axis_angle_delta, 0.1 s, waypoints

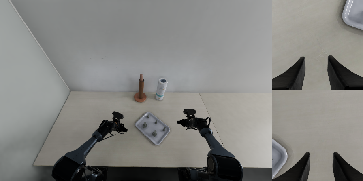R 324 -335 133, 43 -5 -90, -11 -99 0, 33. L 299 165 135, 41 -18 -89, -40 -92 0, 32. Camera -61 43 952, 66 0 -75, 0 -100 0

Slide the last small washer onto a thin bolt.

done
